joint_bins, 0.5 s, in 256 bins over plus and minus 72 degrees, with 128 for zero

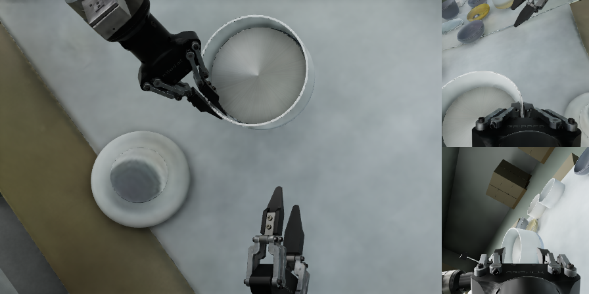R joints -93 69 34 113 68 -28 -25, 375 -114 178, 74 66 -13, 23 -42 -88, 53. L joints 38 -39 14 -108 0 12 46, 402 43 114, 22 -68 -70, -93 7 -37, 7. Camera 197 -210 958, 20 24 -95, 77 -63 0

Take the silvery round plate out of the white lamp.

136 129 119 117 152 128 128 127 133 124 137 124 183 115 100 0
